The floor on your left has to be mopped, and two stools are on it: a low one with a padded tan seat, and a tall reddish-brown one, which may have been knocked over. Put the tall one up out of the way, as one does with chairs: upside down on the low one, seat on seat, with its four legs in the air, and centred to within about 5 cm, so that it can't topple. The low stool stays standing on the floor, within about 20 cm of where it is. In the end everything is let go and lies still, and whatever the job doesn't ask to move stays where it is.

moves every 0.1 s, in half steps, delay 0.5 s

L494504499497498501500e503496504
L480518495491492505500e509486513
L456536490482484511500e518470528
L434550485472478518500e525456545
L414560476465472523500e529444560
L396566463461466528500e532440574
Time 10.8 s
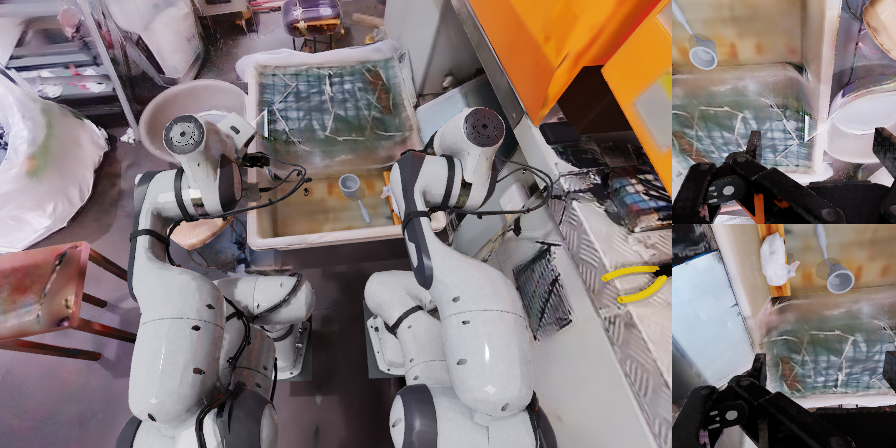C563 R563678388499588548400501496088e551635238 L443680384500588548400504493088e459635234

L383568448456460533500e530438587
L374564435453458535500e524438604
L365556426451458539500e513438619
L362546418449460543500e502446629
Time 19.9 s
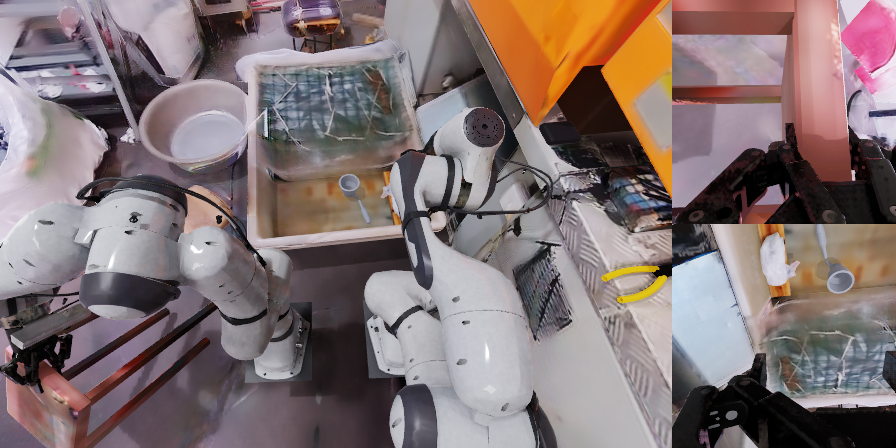C563 R563678388499588548400501496088e551635238 L337721248514569429469434431038e431613296

L528530460516480494490
L528532464515480496490
L528532464517480497490
L529534465516482499490
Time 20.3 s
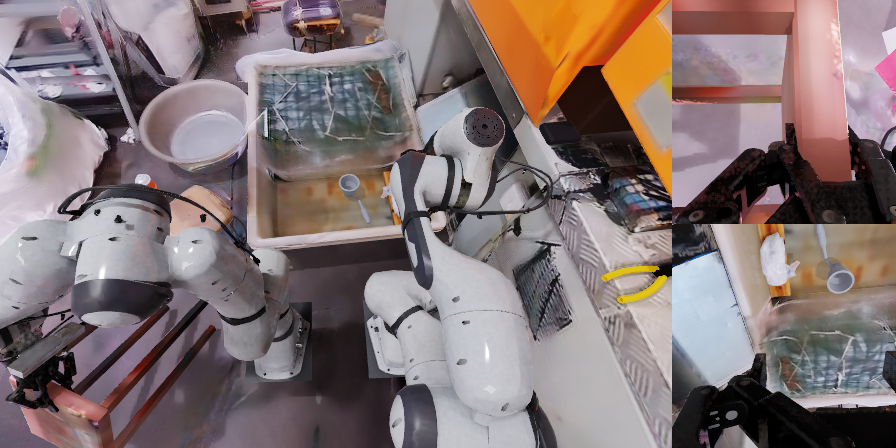C563 R563678388499588548400501496088e551635238 L343728239526575439478443421038e426615294

L528536469516482499490
L525538470516482499490
L527538471516482499490
L526540472517482501490
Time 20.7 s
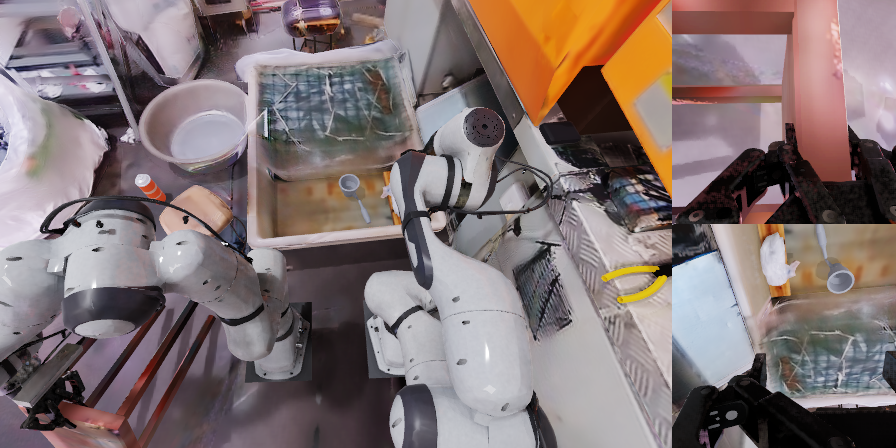C563 R563678388499588548400501496088e551635238 L350739230538581455491455411038e420618290

L526538472517482501490
L527540475517484501490
L524542476515484500490
L525546481514484502490
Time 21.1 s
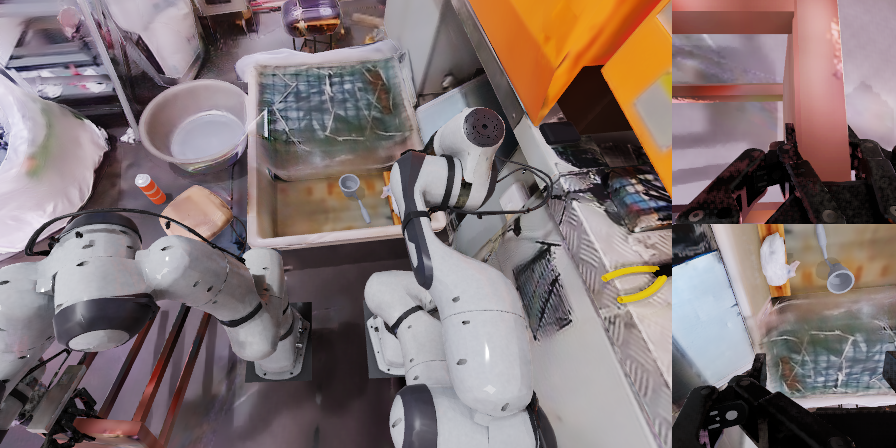C563 R563678388499588548400501496088e551635238 L356748225543584468502464407038e416621286

L523548484516484503490
L520550485516486503490
L519550487516486503490
L518550486514486504490
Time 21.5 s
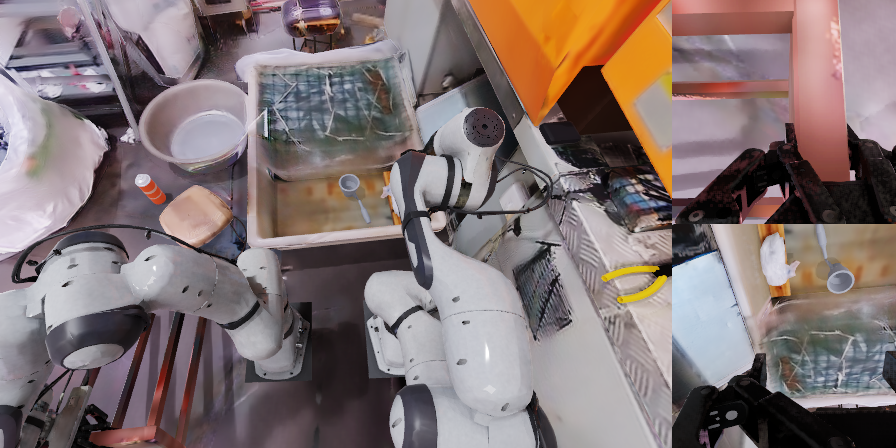C563 R563678388499588548400501496088e551635238 L362758218545588483515474405038e411626280

L514548489513486506490
L504528495507492503490
L501520498508494502490
L497518501506494501490
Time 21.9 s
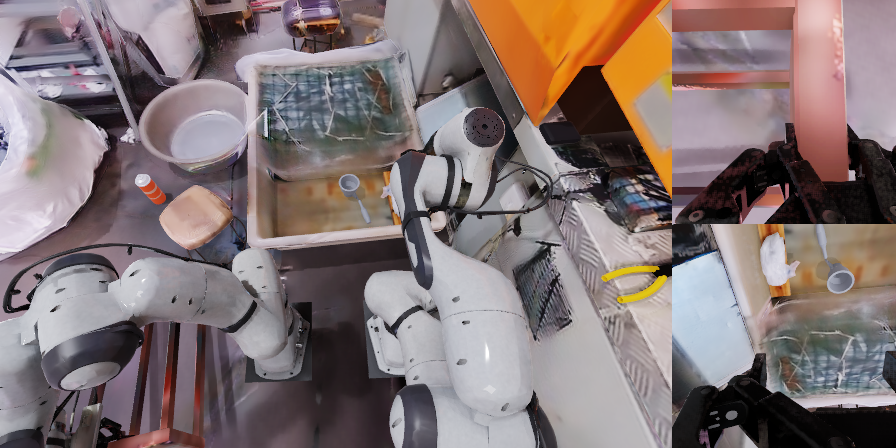C563 R563678388499588548400501496088e551635238 L368770214545589497526484405038e407631273

L504524500508494502490
L506520496507496503490
L499504502
L496500505
